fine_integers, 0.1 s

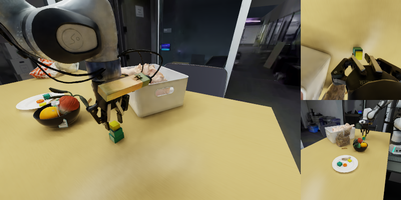R 404 -73 73, 2 3 -100, -96 28 -1, 47. Camera 153 -347 341, 79 40 -46, 44 -90 -2
40449,-7341,7319,-18730,24867,162,4691

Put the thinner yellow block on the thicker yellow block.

40550,-7383,8618,-18760,24913,154,4712
